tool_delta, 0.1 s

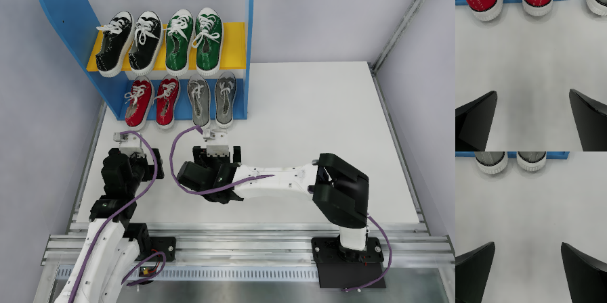R -45 743 367, 2 45 89, 100 -2 -2, 78. L -278 744 364, 1 45 89, 100 0 -1, 86. Camera 859, -2 88 47, 100 3 0

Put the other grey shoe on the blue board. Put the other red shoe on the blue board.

done
